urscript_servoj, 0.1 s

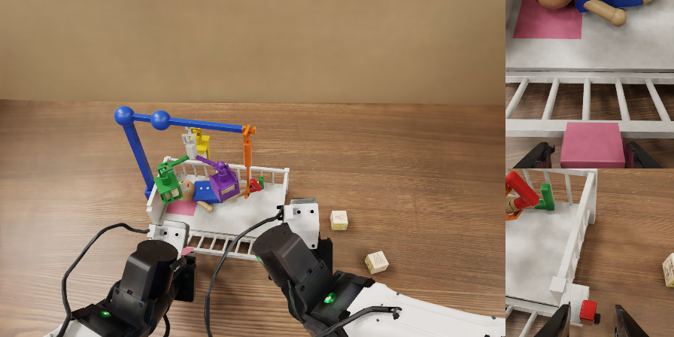R joints 49 87 38 5 35 28, 315 -42 105, 82 6 -58, 8 -100 1, 25. L joints -25 69 14 13 -15 -13, 284 167 60, 77 -7 -64, -9 -100 0, 37. Camera 7 -5 703, 60 6 -80, 5 -100 -4
servoj([0.8502, 1.5195, 0.6633, 0.0808, 0.6090, 0.4902]) # right
rq_move(185) # right
servoj([-0.4313, 1.1987, 0.2452, 0.2283, -0.2632, -0.2205]) # left
rq_move(151) # left

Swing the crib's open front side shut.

rq_move(183) # right
servoj([-0.4329, 1.1999, 0.2511, 0.2234, -0.2631, -0.2215]) # left
rq_move(164) # left
